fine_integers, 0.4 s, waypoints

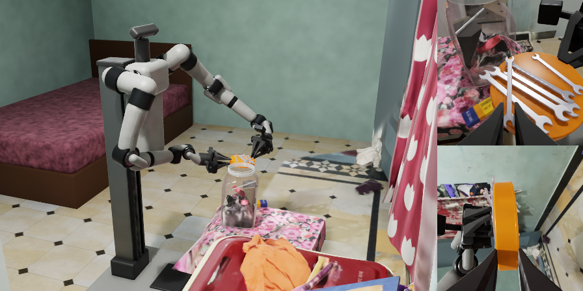R 308 142 185, 83 54 -16, -14 -8 -99, 20. L 405 208 200, -22 -88 -43, -97 22 4, 10. Camera 929 -1646 950, -33 88 -34, 94 35 0
30821,14246,18538,-15663,8630,-7209,1965,40538,20757,20015,13384,-16283,8014,1033

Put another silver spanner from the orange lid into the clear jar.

30820,14247,18537,-15422,8548,-7383,568,40386,20901,20942,13430,-16301,7878,0
